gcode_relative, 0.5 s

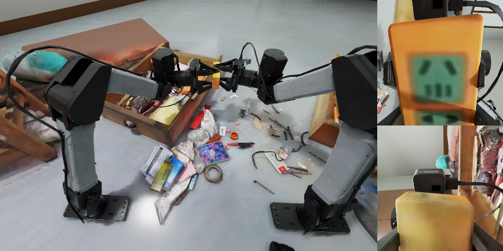R 436 -64 215, 34 94 -2, -5 0 -100, 51. L 399 -56 218, 5 -100 -2, 6 -2 100, 51. Camera -82 -2 555, 61 7 -79, 5 -100 -5

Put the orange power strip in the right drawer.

T1 G91 G1 X-0.1 Y-0.7 Z-2.1 A-0.6 B0.4 C-0.2 S10.2
T2 G91 G1 X0.8 Y-0.5 Z-1.3 A0.0 B0.0 C0.0 S69.3
